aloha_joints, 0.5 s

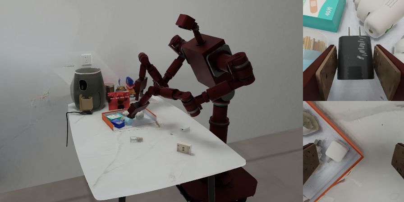R joints 161 -96 -91 -103 -15 137 31, 372 -289 120, 12 -10 -99, -62 -78 0, 74. L joints 1 110 -1 -51 -48 43 -20, 471 -149 46, 32 -56 -77, -87 -50 0, 35. Camera 986 1678 841, -32 -88 -34, -94 34 0
[0.016, 1.927, -0.015, -0.898, -0.846, 0.754, -0.347, 0.48, 2.805, -1.677, -1.583, -1.795, -0.265, 2.397, 0.539, 1.00]

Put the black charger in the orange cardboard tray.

[0.009, 1.919, 0.071, -0.868, -0.902, 0.677, -0.361, 0.33, 2.805, -1.677, -1.583, -1.795, -0.265, 2.397, 0.539, 1.00]
